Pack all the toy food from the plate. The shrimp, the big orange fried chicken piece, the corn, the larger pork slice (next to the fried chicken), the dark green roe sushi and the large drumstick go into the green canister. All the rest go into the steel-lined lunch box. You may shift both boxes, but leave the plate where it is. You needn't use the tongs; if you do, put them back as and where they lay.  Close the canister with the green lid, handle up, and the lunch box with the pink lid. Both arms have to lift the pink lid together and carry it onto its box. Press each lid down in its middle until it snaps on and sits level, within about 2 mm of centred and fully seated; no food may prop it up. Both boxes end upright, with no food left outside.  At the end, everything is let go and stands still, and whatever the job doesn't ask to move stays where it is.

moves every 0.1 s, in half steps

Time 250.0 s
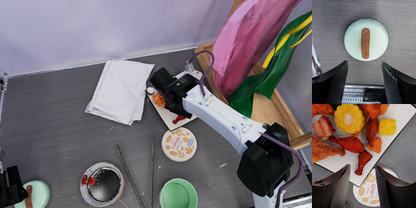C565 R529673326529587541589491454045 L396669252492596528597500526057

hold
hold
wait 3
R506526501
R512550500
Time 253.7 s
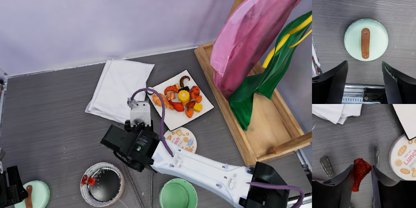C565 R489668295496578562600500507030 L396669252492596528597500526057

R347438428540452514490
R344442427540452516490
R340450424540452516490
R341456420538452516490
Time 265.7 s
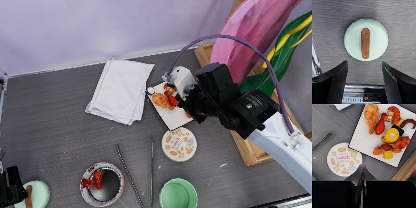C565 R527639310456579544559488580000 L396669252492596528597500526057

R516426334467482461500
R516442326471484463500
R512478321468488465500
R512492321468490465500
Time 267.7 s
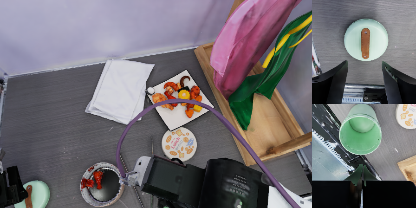C565 R522631250482598506532500595000 L396669252492596528597500526057

hold
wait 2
R486504536511500515540
R473508570522502531540
R472526615533506539540
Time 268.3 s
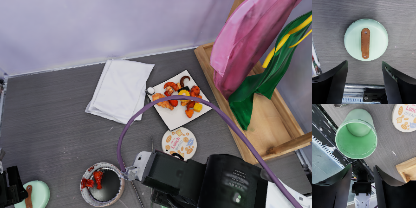C565 R521633255478597510534499594040 L396669252492596528597500526057

R479536643538510545522
R480540655542510545519
R477542661544510546510
R473550662544510542500
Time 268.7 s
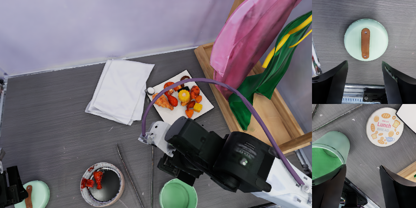C565 R523642276467591526545491589060 L396669252492596528597500526057

R472554664542510541500
R472546664544510544500
R474540664546510544500
R475536662546508546500
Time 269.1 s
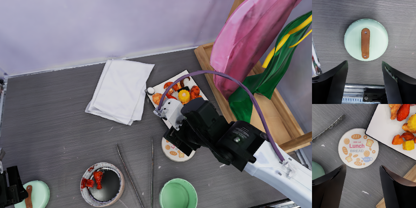C565 R525654299460580544557485580060 L396669252492596528597500526057

R473536662546508544500
R478544657542508541500
R483544652543508539500
R493552621530508531500
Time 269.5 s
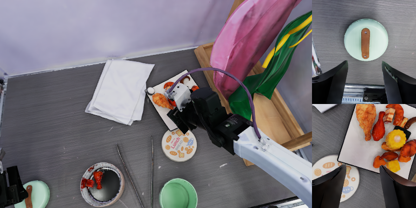C565 R527664318455569557566483573060 L396669252492596528597500526057

R501556592522506521500
R495528554517500516500
R488504528514496513500
R483488513514494511500
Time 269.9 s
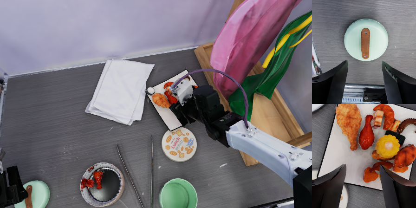C565 R529673328455564563571483568060 L396669252492596528597500526057

R484484507512492511500
R487490503509494508500
R490494500507494507500
R492494500507494506500
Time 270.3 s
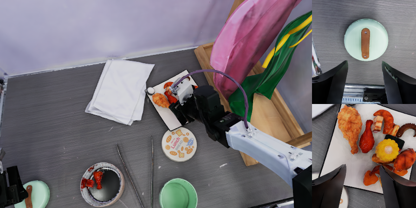C565 R528672329453562564571483568060 L396669252492596528597500526057

R494492501505496505500
R497490504505498503500
R499490504
R502492502
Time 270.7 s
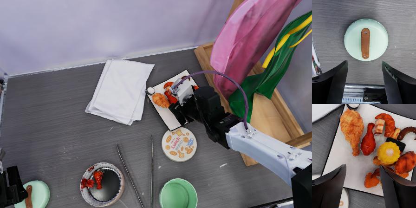C565 R527672329451559564570483569060 L396669252492596528597500526057

R502494500
R502496500
R502496500
R502496500
R502496500
R502496500
R502496500
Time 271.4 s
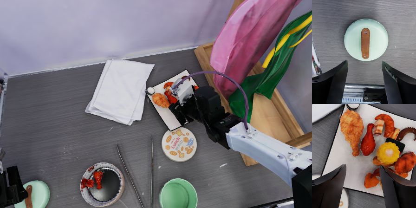C565 R527672329451559564570483569060 L396669252492596528597500526057

hold
hold
hold
hold
R483494505500500518465
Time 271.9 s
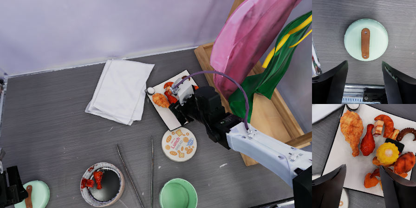C565 R527671329451558564570483569055 L396669252492596528597500526057

R463488513500500539465
R463504511497502542474
R466524505493502542500
R474532499492500527500
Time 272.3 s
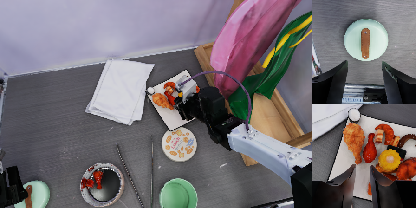C565 R524670331444550566573493568025 L396669252492596528597500526057

R480536496490498516500
R484524499492498511500
R485516501494498509500
R490520500494498507500
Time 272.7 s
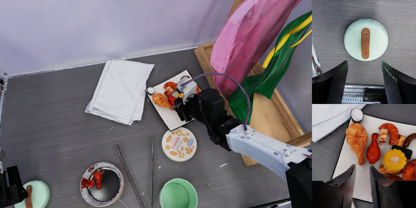C565 R523671330442548565573497568025 L396669252492596528597500526057

R490520500495498505500
R492520498
R495514497
R496506499
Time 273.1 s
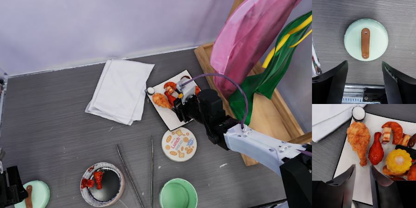C565 R522673330440548564573500568025 L396669252492596528597500526057

hold
hold
hold
hold
R489512514504492501500
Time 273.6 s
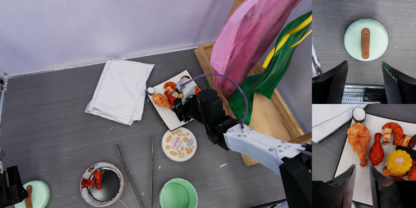C565 R522674331440548564573501569025 L396669252492596528597500526057

R475524530510482502500
R471542531508482502500
R473540533508486502500
R476514528510490502500
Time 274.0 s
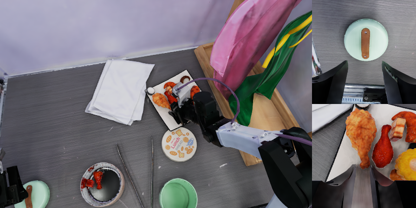C565 R520685332436550558569503573025 L396669252492596528597500526057

R478496526512494502500
R487500514506496499500
R493500507
R497500505
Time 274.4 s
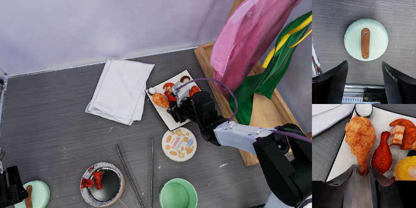C565 R518685334435548559568502573025 L396669252492596528597500526057

R499500504
R499500504
R497500504
R497500504
R497500504
R499500504501498496475
R499500504501498496475
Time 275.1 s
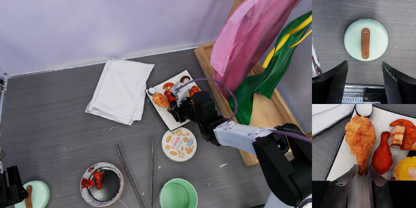C565 R518685334435548559568501574018 L396669252492596528597500526057

R499498504498498498483
R500500502498500498483
R500500500498500500483
hold
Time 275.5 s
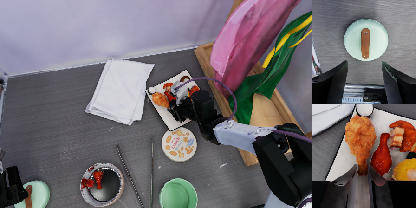C565 R518685334435548559567500574018 L396669252492596528597500526057

hold
R513466484495500497490
R527430469491498494490
R539402430483494482490
R543378401479490475490
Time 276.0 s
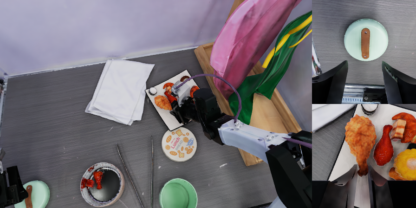C565 R521680328438556554566502575018 L396669252492596528597500526057

R538358383480486469490
R535360372477484465490
R529370359474482458490
R529382349472482456490
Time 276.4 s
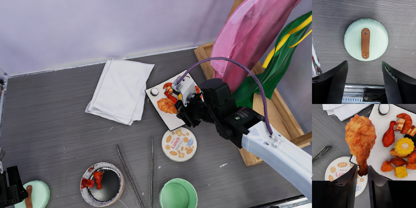C565 R524655314442568545560499580018 L396669252492596528597500526057

R535394348469484453490
R541400351469486451490
R542408347471486451490
R543416341473488452490
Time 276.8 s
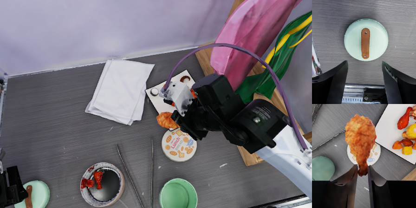C565 R524638297450580532552498585018 L396669252492596528597500526057

R541440331475488454490
R540456328475492454490
R538478328476494456490
R535488330478496459490
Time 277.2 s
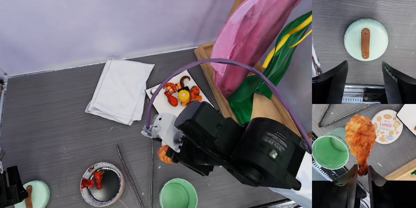C565 R524628269464592516538499592018 L396669252492596528597500526057

R525502350483492464490
R517508369486490469490
R514506423494496480490
R513504466499504487490
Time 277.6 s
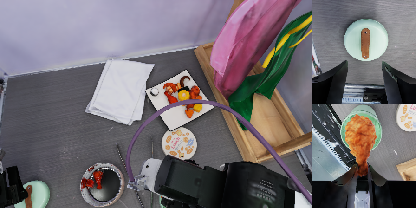C565 R524629250475597505528502596018 L396669252492596528597500526057

R515500495501510494490
R514498503503510495490
R511498504505508497490
R511498504505506497490
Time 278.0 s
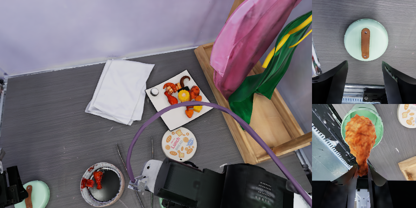C565 R525629249478597506531501595018 L396669252492596528597500526057

R507498504504506499490
R505498503
R504498501
R504498499
